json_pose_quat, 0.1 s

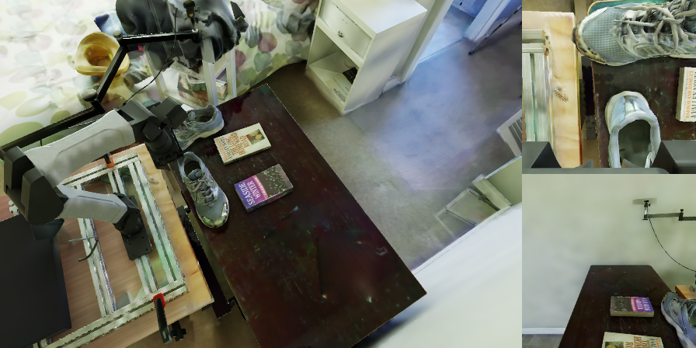R 191 76 137, 5 27 -96, 100 -1 5, 32. Camera 234 -416 932, 20 40 -90, 90 -44 0
{"arm": {"position": [0.191, 0.076, 0.137], "rotation": [0.079, -0.701, -0.700, -0.112], "gripper": 0.032}}

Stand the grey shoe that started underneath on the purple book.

{"arm": {"position": [0.204, 0.075, 0.097], "rotation": [0.066, -0.699, -0.701, -0.122], "gripper": 0.041}}
